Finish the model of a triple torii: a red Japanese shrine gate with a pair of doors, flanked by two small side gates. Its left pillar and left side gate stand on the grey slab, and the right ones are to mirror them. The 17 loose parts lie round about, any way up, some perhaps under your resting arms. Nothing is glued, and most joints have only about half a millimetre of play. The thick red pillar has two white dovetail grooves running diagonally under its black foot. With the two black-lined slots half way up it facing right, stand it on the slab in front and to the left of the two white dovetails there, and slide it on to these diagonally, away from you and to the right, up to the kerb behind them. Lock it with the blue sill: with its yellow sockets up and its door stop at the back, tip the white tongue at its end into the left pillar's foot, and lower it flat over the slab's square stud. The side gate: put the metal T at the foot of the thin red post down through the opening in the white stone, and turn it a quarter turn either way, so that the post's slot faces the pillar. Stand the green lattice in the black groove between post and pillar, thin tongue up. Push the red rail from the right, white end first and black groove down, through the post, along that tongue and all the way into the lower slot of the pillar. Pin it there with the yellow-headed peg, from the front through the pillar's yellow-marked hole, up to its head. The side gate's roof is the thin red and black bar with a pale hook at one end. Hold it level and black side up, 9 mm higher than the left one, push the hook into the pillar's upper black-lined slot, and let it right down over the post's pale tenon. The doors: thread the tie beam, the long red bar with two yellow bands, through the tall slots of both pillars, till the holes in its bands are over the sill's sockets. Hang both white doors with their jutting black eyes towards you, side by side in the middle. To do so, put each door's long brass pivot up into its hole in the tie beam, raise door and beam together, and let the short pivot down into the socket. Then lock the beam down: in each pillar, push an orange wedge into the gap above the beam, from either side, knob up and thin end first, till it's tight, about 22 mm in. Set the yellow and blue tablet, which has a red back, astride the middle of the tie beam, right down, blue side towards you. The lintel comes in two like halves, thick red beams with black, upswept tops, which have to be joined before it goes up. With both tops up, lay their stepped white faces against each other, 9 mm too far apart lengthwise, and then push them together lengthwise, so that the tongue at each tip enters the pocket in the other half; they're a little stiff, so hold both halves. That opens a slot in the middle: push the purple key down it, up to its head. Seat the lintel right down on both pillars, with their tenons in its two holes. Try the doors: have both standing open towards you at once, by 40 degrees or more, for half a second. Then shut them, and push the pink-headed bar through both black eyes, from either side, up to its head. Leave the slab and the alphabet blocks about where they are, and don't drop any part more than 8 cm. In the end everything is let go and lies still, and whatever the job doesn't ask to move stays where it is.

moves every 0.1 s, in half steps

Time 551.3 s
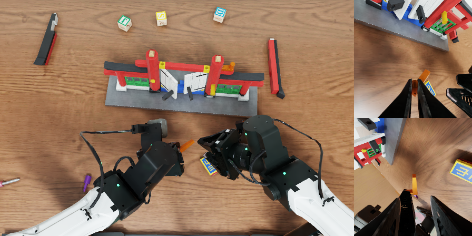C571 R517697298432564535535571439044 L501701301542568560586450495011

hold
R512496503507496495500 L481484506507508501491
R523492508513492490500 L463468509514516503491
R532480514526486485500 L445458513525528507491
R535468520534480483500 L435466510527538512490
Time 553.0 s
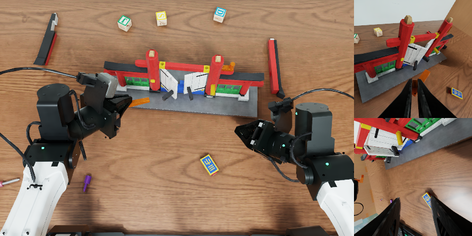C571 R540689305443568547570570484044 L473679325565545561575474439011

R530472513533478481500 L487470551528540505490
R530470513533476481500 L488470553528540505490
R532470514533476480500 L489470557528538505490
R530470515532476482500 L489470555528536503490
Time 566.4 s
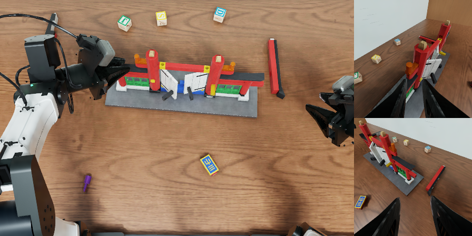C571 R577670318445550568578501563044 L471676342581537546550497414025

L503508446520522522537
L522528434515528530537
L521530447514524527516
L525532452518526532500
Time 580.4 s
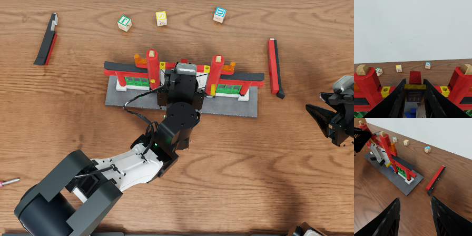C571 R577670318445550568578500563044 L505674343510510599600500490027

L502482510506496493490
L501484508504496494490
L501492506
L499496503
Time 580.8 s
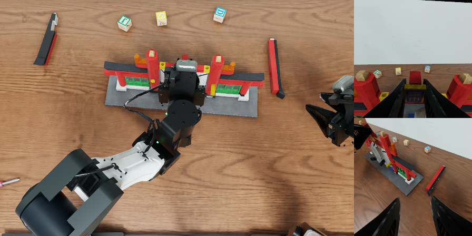C571 R577670318445550568578500563044 L506672344508508599600497492027

hold
hold
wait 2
L503506501
L505508502497502503490
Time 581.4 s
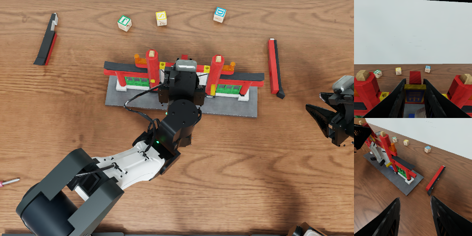C571 R577670318445550568578500563044 L505672345508508599600497492027

L504512500
L504510500
L504512500
L502512499
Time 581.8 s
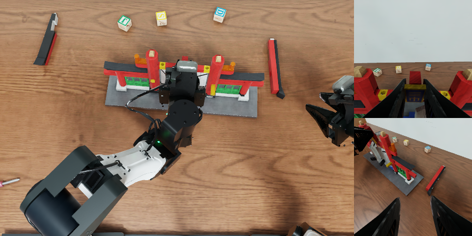C571 R577670318445550568578500563044 L506674345508509599600498492027

L503510501
L502510504
L502510506496502502490
L502510506492502501490
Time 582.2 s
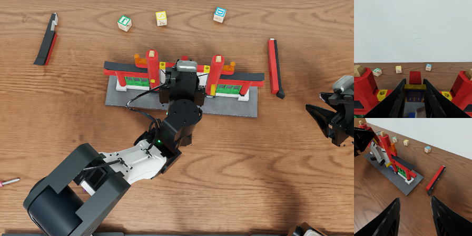C571 R577670318445550568578500563044 L506675346507510599600498493027

L502508506487504501490
L503506503485504500490
L502506504485504500490
L501506502484504498490
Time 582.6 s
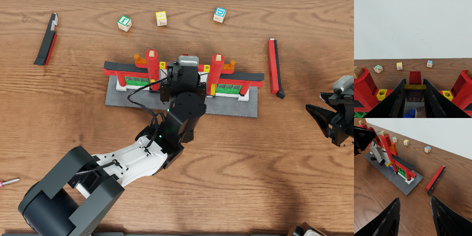C571 R577670318445550568578500563044 L506676347506517598600499494027

L501508502484504498490
L501508502484504498490
L501510502484504498490
L499514503484506498490
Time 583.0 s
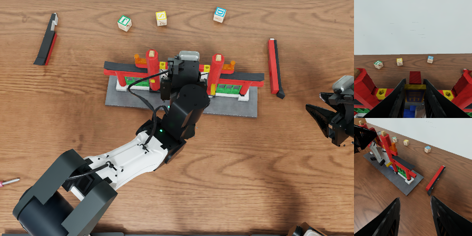C571 R577670318445550568578500563044 L506677347506525597600500494027

L500512500488506497490
L500504500494504496490
L499504498495504498490
L499504498495504498490
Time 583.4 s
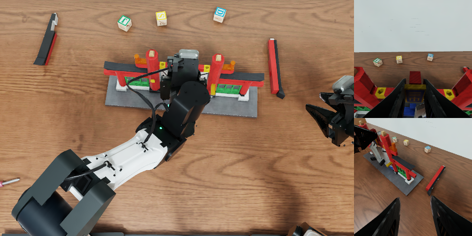C571 R577670318445550568578500563044 L506677348506528596600499494027

hold
L499504498
L499504498
L501504497
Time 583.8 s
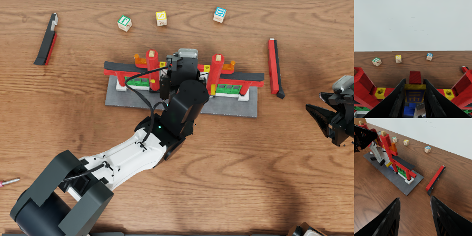C571 R577670318445550568578500563044 L506677348507529595600498493027

L500504496
L498504496
L500504496
L500504496
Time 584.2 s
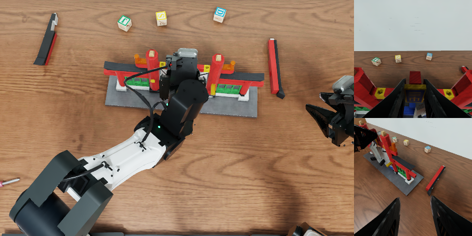C571 R577670318445550568578500563044 L506677348508530595600497493027

L498504496
L498504496501500502516
L498504496501500502516
L499502498501500502511
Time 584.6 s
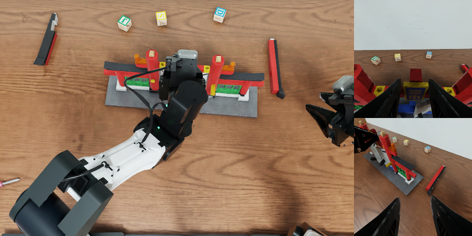C571 R577670318445550568578500563044 L506679347508531595600498492042

L500494500
L501494502
L501494502
L500494500
L500494500
L500496500
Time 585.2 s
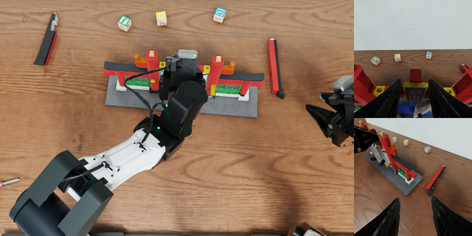C571 R577670318445550568578500563044 L506678347509530595600498492042

hold
hold
R504500529494502501513 L502492488
R505498559487504501513 L502488475
R511500582478508501507 L498486470
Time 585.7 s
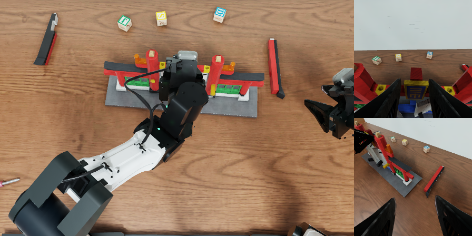C571 R578670323445552566578503562056 L506678346508530595600499492042

R511502587472512501500 L497482468
R516506582470516500500 L496480471
R515514581467520499500 L493480475
R515522581464522498500 L492482475498502496500
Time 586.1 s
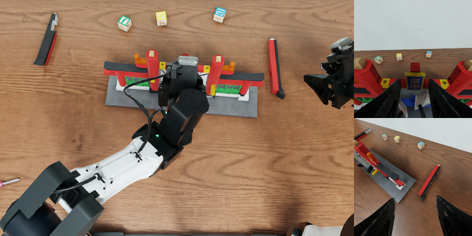C571 R580671338449561561581511557057 L505676342508530595600500492042

R512524569468520496500 L491482480
R512530569467522494500 L484476494497506497500
R511534571465524493500 L476472506494512496500
R509532561471520493500 L480472509494514496500
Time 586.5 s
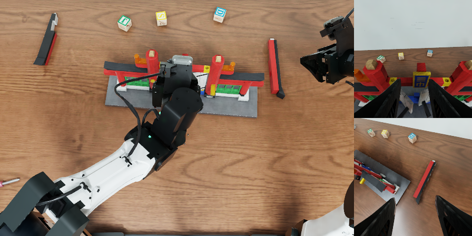C571 R581675349455572553586519548057 L501673341509532594600500491042

R508540560470522491500 L479462511496518495500
R507546562468526487500 L483460507494524496500
R506538554474522489500 L490462507496522495500
R502550549472524486500 L485456506497524497500
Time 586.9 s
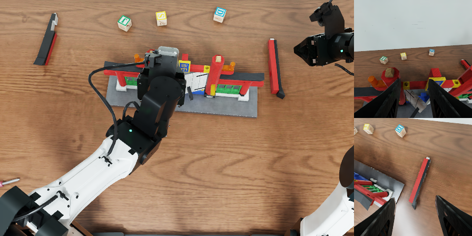C571 R581681358463581546591521536057 L495671343514537592599500485042

R502556551471528484500 L479456507496526500500
R501548543477524486500 L483454507497522499500
R496560537476526484500 L480458509498522501500
R495566535474530481500 L472472510496522506500
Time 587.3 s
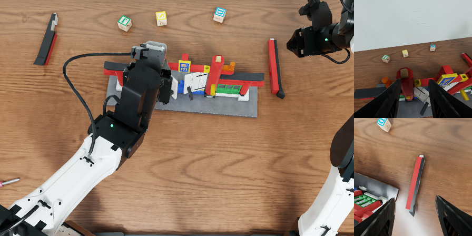C571 R580689365473588539595519524057 L488671343518544588598502479042

R496556530479526481500 L473478509496520506500
R489568520480528478500 L474478505497520508500
R490574513481530476500 L470476502497522508500
R492566512483528477500 L471472504500520504500
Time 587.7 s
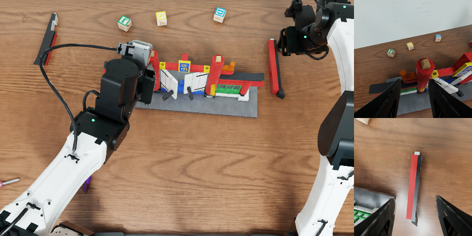C571 R577699368485594531599512512057 L479674343519551584596507474042

R490570498486526478500 L463472501498522505500
R492570486491526478500 L454480494494526507500
R494562476491522480500 L458476494496524506500
R498544470489516485500 L460472487499528503500
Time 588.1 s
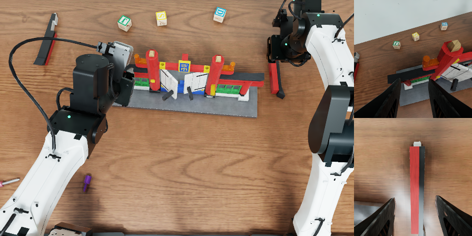C571 R574710367495596527600504502057 L469677342521560578594510467042

R504514485495510489500 L459472481498530501500
R508504492499506492500 L448474474496530502500
R506502493499504494500 L471470484502528499500
R503502492498504494500 L474466481505528496500
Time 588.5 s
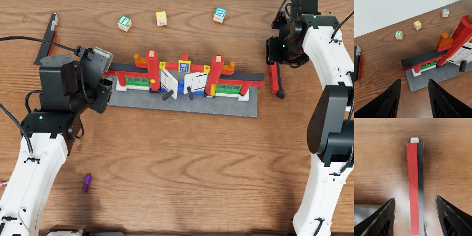C571 R574711367498596527600502499057 L458679337525566571591509459042

R501502491 L468466470504530494500
R499500494 L453468461503528492500
R498500494 L475462476508526494500
R498498494 L482456473513528490500
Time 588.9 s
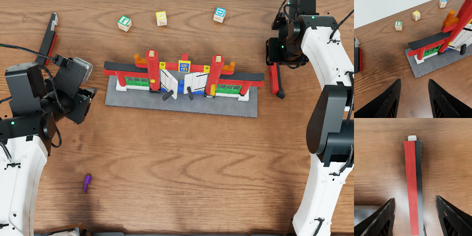C571 R575711366500597526600500498057 L448681330531569565588505453042

R498498496 L475452463516528487500
R499496498 L465452454517526484500
R500494500 L480452469519526488500
R498494501 L492448475523524488500
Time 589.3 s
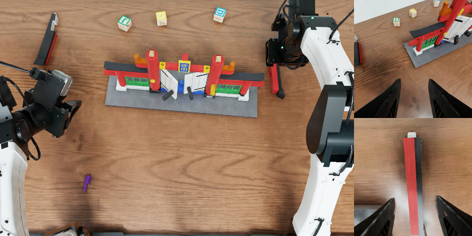C571 R575712366501597525600500498057 L441679322539567563585499448042

R498494501 L496442480525520487500
R499494503 L493442479525516487500
R499494503 L499444483525514487500
R501494502 L501448487523512488500
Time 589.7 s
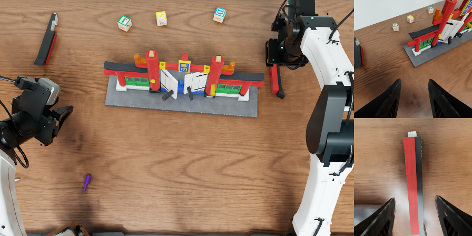C571 R574712366501597525600500498057 L438676318544561566583499445042

R501494502 L502454490519512490500
R499494503 L502460490518510490500
R501494502 L501460493516510491500
R501494502 L501460491516508491500
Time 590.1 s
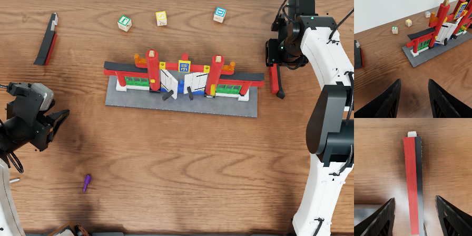C571 R574712366501597525600500498057 L437675316547558567582498443042

R499494503 L499458494517508493500
R501496502 L500460500517508493500
L504462505515506496500
L505464507513506494500
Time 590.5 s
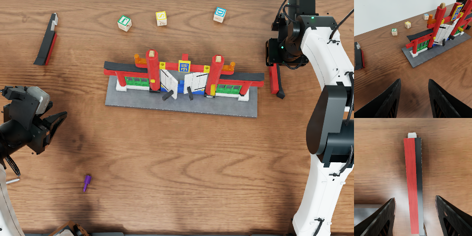C571 R574711366501597525600500498057 L436674314549556567582498442042

L505466507511504495500
L505466507511504495500
L504468505511504495500
L503474503508504494500
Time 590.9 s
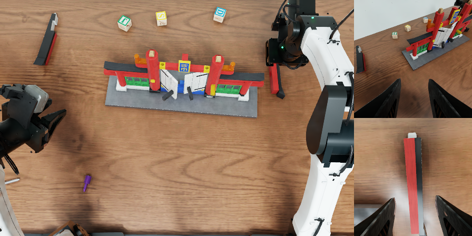C571 R574711366501597525600500498057 L436671315550553568581499441042

L503484501505502496500
L503490501
hold
hold
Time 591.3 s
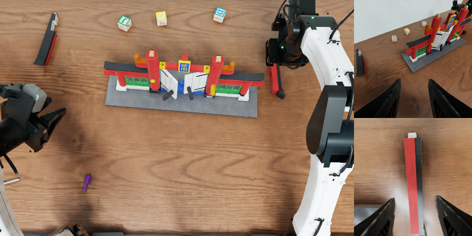C571 R574711366501597525600500498057 L437670315552551569580499441042

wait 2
R501512506
R502526510
R502536514
R502546510498500501500
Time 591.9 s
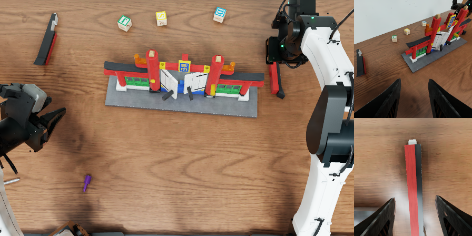C571 R575710368501596529600500498057 L437669315552551569580499441042

R501556506
R500560500492500501500
R502568495489500500500
R501574493489500500500
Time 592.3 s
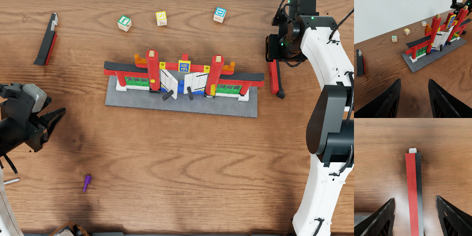C571 R575710370501595532600500498057 L437669315552551569580499441042

R501578491487500501500
R501582487485500500500
R503584486483500501500
R502578484485500500500
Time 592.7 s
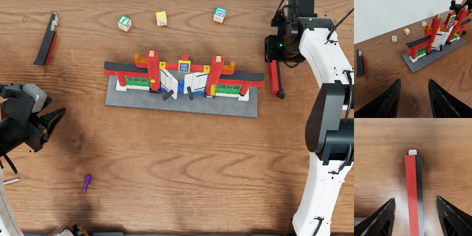C571 R575713371501595532600500498057 L437669315552551569580499441042

R501570487486500502500
R501562487487500501500
R500562485487500501500
R500562485487500501500
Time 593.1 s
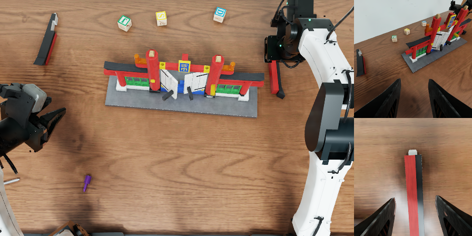C571 R575714371501595532600500498057 L437669315551551569580499441042

R502562484485500500500
R501556482485500500500
R501536487491500499500
R499512494
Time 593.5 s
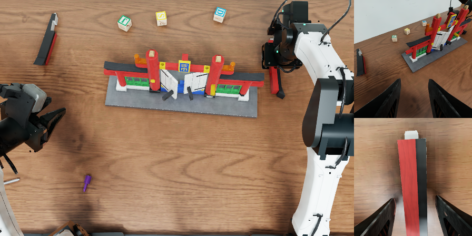C571 R575721369501596526600500498057 L437669315551551569581499441042

hold
R501496502
R501496502
R501496502
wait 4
R498496501
hold
R498496501501500502460
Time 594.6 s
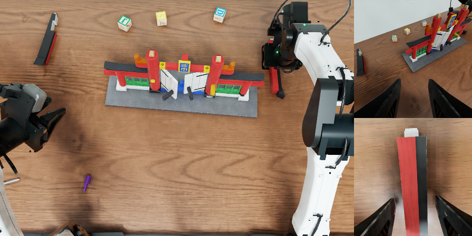C571 R575722369501597526600500498046 L437669315551551569581499441042

R498496501501500502460
R500496500500500500475
R501496502500500500487
R501496502500500500487
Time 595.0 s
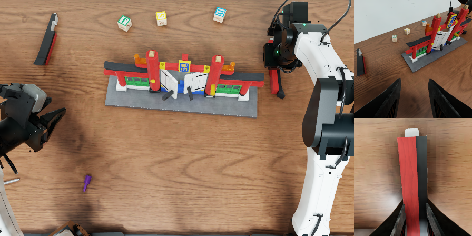C571 R575722369501597526600500498024 L437669315551551569581499441042

R501496502500500500487
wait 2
R501496502
R501496502
R500496504
R500496504
R500496504
R501496506
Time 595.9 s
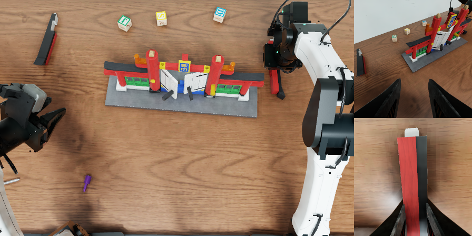C571 R575721368501597525600500498024 L437669315551551569581499441042

R501498506
R500498504
hold
hold
hold
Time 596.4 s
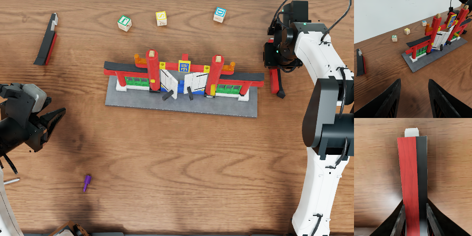C571 R575721369501597526600500498024 L437669315551551569581499441042

L483512522499496503518
L468524546497492503518
L471528543494492501508
L469542544488490497500
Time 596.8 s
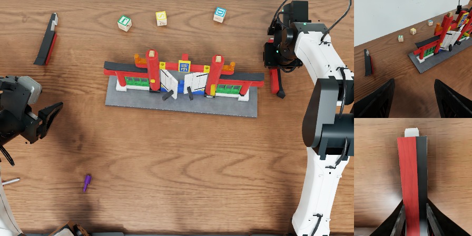C571 R575721369501597526600500498024 L432671321547551572583502444060

L464544553490490498500
L455548563491488499500
L468544546488488498500
L470546546490488498500
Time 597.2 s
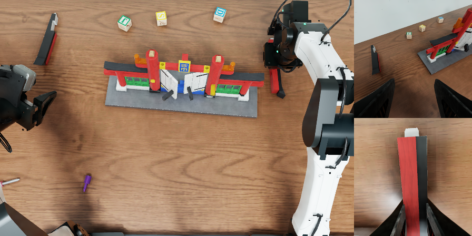C571 R575721369501597526600500498024 L425676329542553573586503448060

L465548554493486499500
L460558563490484498500
L471554545489486496500
L472554547489486496500
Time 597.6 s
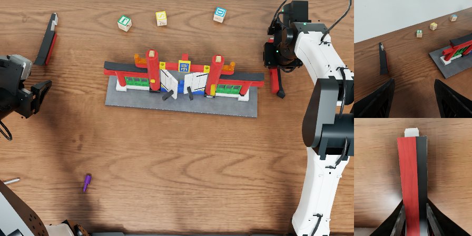C571 R575721369501597526600500498024 L419682338537554576589503454060

L468556553492486497500
L463566561492484497500
L472562542491486495500
L474562541491484495500
